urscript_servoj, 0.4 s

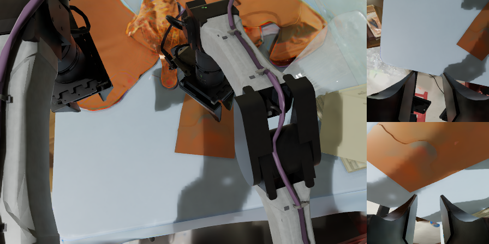R joints 19 135 123 -76 -1 -31, 416 -20 75, 1 3 -100, 76 -65 -1, 34. L joints 8 90 104 -78 -6 -17, 312 204 275, 41 16 -90, 44 -90 4, 41. Camera 2 6 721, 51 8 -86, 4 -100 -7
servoj([0.3373, 2.3638, 2.1520, -1.3344, -0.0202, -0.5326]) # right
rq_move(154) # right
servoj([0.1438, 1.5634, 1.8073, -1.3669, -0.1021, -0.2886]) # left
rq_move(136) # left

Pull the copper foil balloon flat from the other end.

servoj([0.3618, 2.4466, 2.1692, -1.3049, -0.0051, -0.5446]) # right
rq_move(157) # right
servoj([0.1526, 1.5212, 1.7971, -1.3843, -0.1258, -0.2535]) # left
rq_move(137) # left
